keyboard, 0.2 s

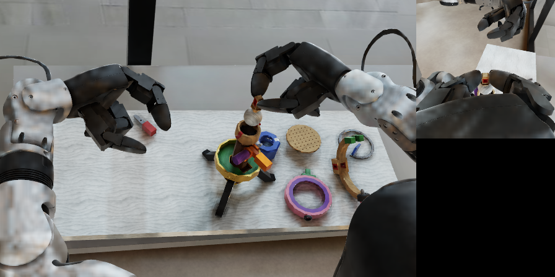R 141 524 487, -80 48 -35, -40 1 92, 9, tips -18 91 121, -16 107 113, -53 60 56. L 3 543 429, 78 36 -52, 58 -9 81, 36, tips 3 60 128, 3 103 132, 42 40 58. Camera 780, 11 78 62, 99 -14 0

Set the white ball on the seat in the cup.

R> w1 x9 L> z5
